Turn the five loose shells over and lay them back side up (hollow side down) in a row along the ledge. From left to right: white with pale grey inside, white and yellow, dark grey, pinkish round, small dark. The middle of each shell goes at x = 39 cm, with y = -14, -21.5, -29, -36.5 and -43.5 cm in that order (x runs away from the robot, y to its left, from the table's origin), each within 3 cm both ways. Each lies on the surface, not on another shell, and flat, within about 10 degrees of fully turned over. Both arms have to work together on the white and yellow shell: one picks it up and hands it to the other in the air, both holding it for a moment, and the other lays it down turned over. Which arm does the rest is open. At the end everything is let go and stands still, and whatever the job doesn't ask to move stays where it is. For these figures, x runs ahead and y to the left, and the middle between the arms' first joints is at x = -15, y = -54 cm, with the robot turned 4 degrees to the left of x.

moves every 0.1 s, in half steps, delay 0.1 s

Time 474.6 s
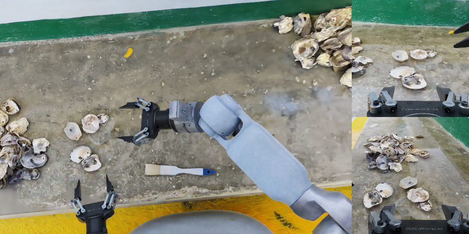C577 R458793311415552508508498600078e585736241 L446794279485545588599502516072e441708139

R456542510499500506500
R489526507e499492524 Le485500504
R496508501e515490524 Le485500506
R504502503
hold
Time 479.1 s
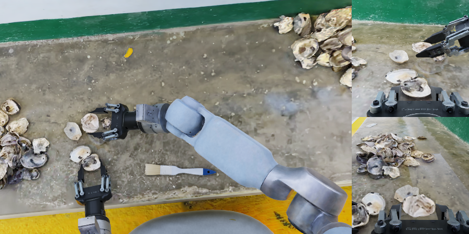C577 R441797314414550510505489599056e575731255 L443801290485543589599502516050e439717149

R519448537583472497490e558466546 L500504498
R531484536588468488490 L501504496
R528488534588468488490 L501504496
R527484538589468486490 L500504498
R532492535587470481490 L500504498
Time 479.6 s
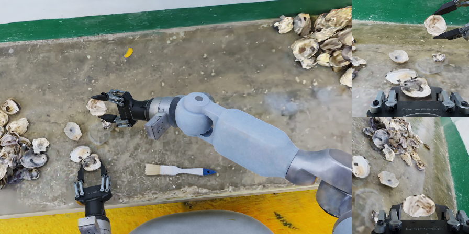C577 R447790327414546523478427564056e586725264 L443801291485543589599502516050e439717149

R527488536588470479490 L501504496
R528490532586470475490 L501504496
R528490534584470473490 L500504498
R528490534583470471490e519470525 L500504498
R529492536583470467490e515470524 L501504496
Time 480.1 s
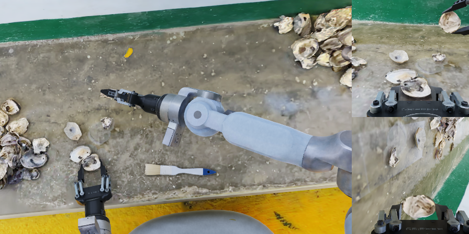C577 R455786339417542536448418475056e593715273 L443801291485543589599502516050e439717149

R530492534581472464490 L501504496
R530494534580472462490 L500504498
R530500534578472458490 L500504498
R528522532570476461490 L501504496
R524540529559478464490 L501504496
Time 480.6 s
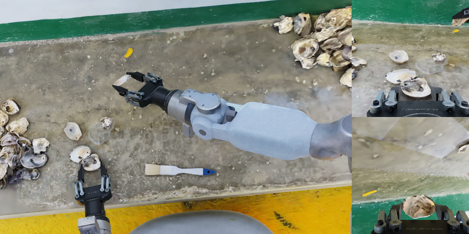C577 R461783346421541546442474423056e594708279 L443801291485543589599502516050e439717149

R514554514533488476490 L500504498
R507552511511496491490e475526489 L500504498
R503538504e484526484 L501504496
R504522503 L501504496
R497502504500502502518 L500504498
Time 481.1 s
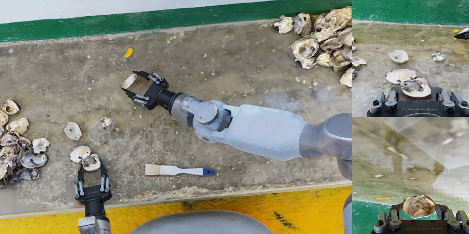C577 R463794348423542549446500416056e589709280 L443801291485543589599502516050e439717149

R494498499500500502518 L500504498
R496498499500500500515 L501504496
R498496500500500500505 L501504496
R496496499 L500504498
R496496499 L500504498
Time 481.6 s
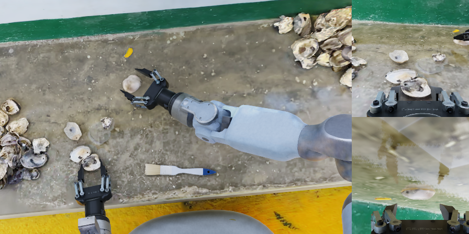C577 R463795349423541549446500416072e589710279 L443801291485543589599502516050e438716149

L501504496
L501504496
L500504498
L500504498
L501504496
L501504496
L500504498
L500504498
L501504496
L501504496
L500504498
L500504498
L501504496
L501504496
L500504498
L500504498
L501504496
L501504496
L500504498
L500504498
L501504496
L501504496
L500504498
L500504498
L501504496
L501504496
R500482500 L500486498
R502462500 L500466498
R517420496487510510500 L501426510498510516490
R530390488473518519500 L503400523496522532490
R546372470451528534500 L508420549494542558490
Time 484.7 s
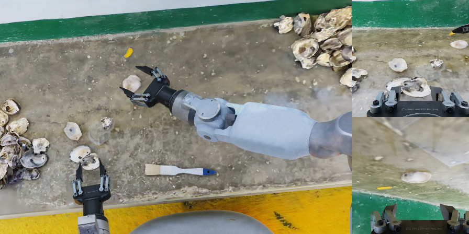C577 R465784348424542550442491419072e596706279 L444792291487545588599510510050e434714149

R560370456433540546500 L512458564491558580490
R573394449427544551500 L513486572493562586490
R568418443424544552500e593512411 L515494573496564588490
R576460448425548550500e576522403 L513500572498564591490
R575486450427548551500 L513502572500564591490
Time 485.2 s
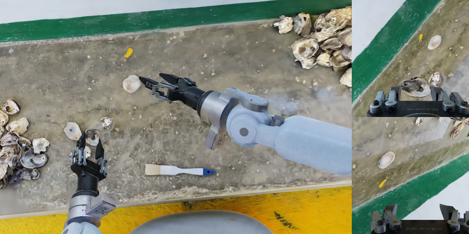C577 R485761341426542552438426472072e622703264 L447786306500545589557573463050e410710166

R580504448427548551500 L513500572502562591490
R581502454427550551500 L509500572506562590490e451484596
R581504452427550549500 L511500572510562590490e466486586
R581502452427550549500 L505502571512560590490
R581504452427550551500e543486403 L509500572514560591490
